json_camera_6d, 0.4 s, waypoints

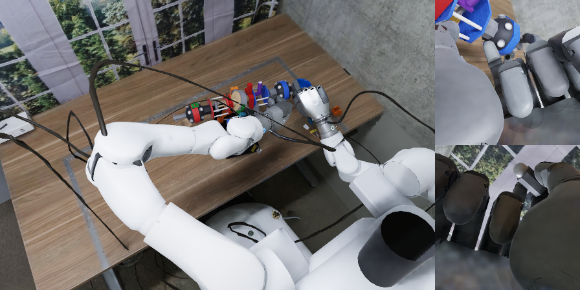R 279 -207 1149, -16 -61 77, 5 78 63, 14, tips -54 -142 232, -54 -165 234, -24 -130 145, -1 -129 144, 15 -131 138. L 153 -132 1047, -25 -61 75, 96 -25 12, 32, tips -56 148 222, -57 189 221, -26 152 124, -7 162 127, 13 158 114. Camera 1093, 0 -50 -87
{"right": {"position": [0.279, -0.207, 1.149], "rotation": [0.985, -0.143, 0.094, 0.053, 0.778, 0.625], "gripper": 0.014, "thumb": [-0.054, -0.142, 0.232], "index": [-0.054, -0.165, 0.234], "middle": [-0.024, -0.130, 0.145], "ring": [-0.001, -0.129, 0.144], "little": [0.015, -0.131, 0.138]}, "left": {"position": [0.153, -0.132, 1.047], "rotation": [-0.118, -0.748, -0.653, 0.961, -0.252, 0.115], "gripper": 0.032, "thumb": [-0.056, 0.148, 0.222], "index": [-0.057, 0.189, 0.221], "middle": [-0.026, 0.152, 0.124], "ring": [-0.007, 0.162, 0.127], "little": [0.013, 0.158, 0.114]}}

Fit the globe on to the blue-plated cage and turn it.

{"right": {"position": [0.275, -0.205, 1.148], "rotation": [0.985, -0.142, 0.096, 0.051, 0.778, 0.626], "gripper": 0.000, "thumb": [-0.054, -0.142, 0.233], "index": [-0.054, -0.165, 0.234], "middle": [-0.024, -0.130, 0.145], "ring": [-0.001, -0.129, 0.144], "little": [0.015, -0.132, 0.138]}, "left": {"position": [0.153, -0.132, 1.047], "rotation": [-0.117, -0.748, -0.653, 0.961, -0.251, 0.116], "gripper": 0.034, "thumb": [-0.056, 0.148, 0.222], "index": [-0.056, 0.188, 0.221], "middle": [-0.026, 0.152, 0.124], "ring": [-0.007, 0.162, 0.127], "little": [0.013, 0.158, 0.114]}}
